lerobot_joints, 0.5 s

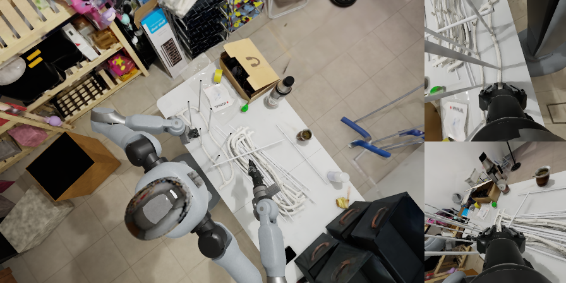R joints -138 -6 75 134 120 -19 12, 354 -114 239, 40 64 -65, 28 -77 -58, 16. L joints 106 -34 -20 -130 42 20 53, 229 210 16, 26 -25 -93, -91 26 -33, 14. Camera 166 -11 1401, 8 10 -99, 77 -64 0
{"right_j1.pos": -137.8, "right_j2.pos": -6.1, "right_j3.pos": 74.7, "right_j4.pos": 134.0, "right_j5.pos": 119.5, "right_j6.pos": -18.7, "right_j7.pos": 11.8, "right_grip.pos": 16, "left_j1.pos": 105.7, "left_j2.pos": -34.5, "left_j3.pos": -20.3, "left_j4.pos": -130.4, "left_j5.pos": 41.6, "left_j6.pos": 19.6, "left_j7.pos": 52.5, "left_grip.pos": 14}

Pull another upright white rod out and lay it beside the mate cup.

{"right_j1.pos": -137.6, "right_j2.pos": -21.2, "right_j3.pos": 77.4, "right_j4.pos": 127.4, "right_j5.pos": 147.9, "right_j6.pos": -15.8, "right_j7.pos": 27.4, "right_grip.pos": 21, "left_j1.pos": 106.0, "left_j2.pos": -34.5, "left_j3.pos": -20.0, "left_j4.pos": -130.0, "left_j5.pos": 41.6, "left_j6.pos": 19.7, "left_j7.pos": 52.7, "left_grip.pos": 0}
